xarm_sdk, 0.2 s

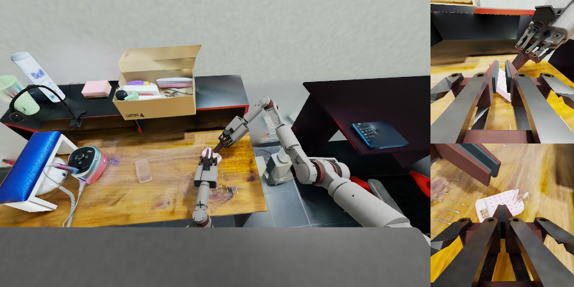R 584 -13 43, -31 63 -71, 90 44 1, 0. L 544 16 83, 94 -8 -32, -7 -100 3, 11. Base. Head 0 55. Camera 114 -3 765, 58 -1 -82, 0 -100 1
right.set_servo_cartesian([584.2, -13.2, 43.0, 179.5, -44.9, 116.6])
right.set_gripper_position(0)
left.set_servo_cartesian([543.7, 16.3, 83.1, 174.3, -71.0, 1.5])
left.set_gripper_position(122)
base.move(0.0, 0.0, 0.0)
head.move(0.0, 54.9)

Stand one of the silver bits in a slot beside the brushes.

right.set_servo_cartesian([582.1, -13.7, 40.3, 179.7, -44.5, 116.8])
left.set_servo_cartesian([535.5, 8.7, 81.7, 171.9, -65.2, 4.7])
left.set_gripper_position(121)
base.move(-0.2, 0.1, 0.0)
head.move(0.0, 54.8)
